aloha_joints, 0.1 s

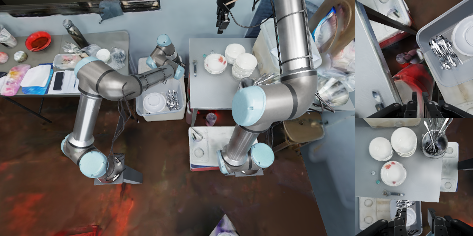R joints 95 -76 53 -67 -90 -85, 550 -222 467, -1 0 -100, -100 -1 1, 40. L joints 50 -45 78 -136 -103 -16, 649 -50 30, 3 -31 -95, 44 86 -27, 12. Camera -142 7 1076, 38 -1 -92, -6 -100 -1
[0.869, -0.792, 1.357, -2.369, -1.795, -0.277, 0.13, 1.652, -1.326, 0.924, -1.165, -1.570, -1.491, 0.45]

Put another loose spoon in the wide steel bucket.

[0.871, -0.678, 1.379, -2.392, -1.685, -0.520, 0.14, 1.652, -1.327, 0.924, -1.165, -1.570, -1.491, 0.46]
